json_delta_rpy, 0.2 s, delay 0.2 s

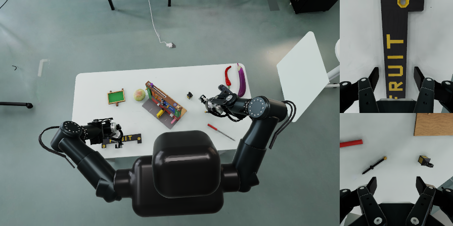R 391 -219 154, 33 1 -94, 66 71 24, 75. L 260 309 15, 0 -1 -100, -100 -5 0, 65. Camera 9 17 1214, 31 -1 -95, -7 -100 -1

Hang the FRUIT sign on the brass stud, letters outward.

{"left": {"position": {"x": 0.2, "y": -0.3, "z": 0.6}, "grip": 0.00}}
